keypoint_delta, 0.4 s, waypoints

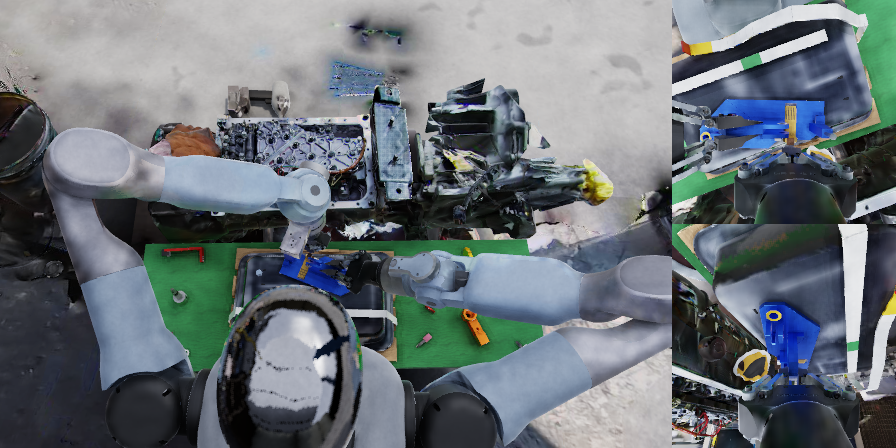R -11 1098 349, -72 64 28, -36 0 -93, 12. L -43 1119 397, 1 100 0, -94 1 35, 0. Camera 1726, 1 92 38, 100 -1 0

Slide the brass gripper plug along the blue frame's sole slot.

R500500500496500489504500511 L496500491499500501499500501
